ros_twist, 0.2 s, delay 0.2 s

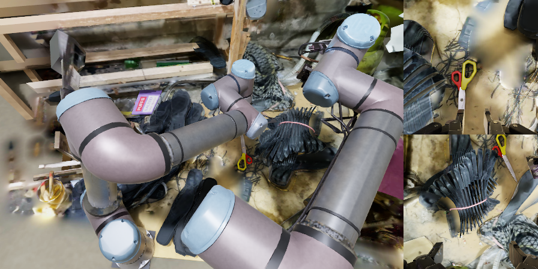R 483 -356 412, 33 -17 -93, 45 89 0, 87. L 464 -138 162, -11 -11 -99, -12 99 -10, 29. Camera -90 -10 1001, 53 3 -85, 8 -100 2

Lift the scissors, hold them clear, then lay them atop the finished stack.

right_twist: {linear: {x: 0.001, y: 0.002, z: 0.000}, angular: {x: 0.00, y: 0.00, z: 0.00}}
right_gripper: {position: 0.087}
left_twist: {linear: {x: -0.001, y: -0.008, z: -0.042}, angular: {x: 0.01, y: 0.01, z: 0.01}}
left_gripper: {position: 0.030}
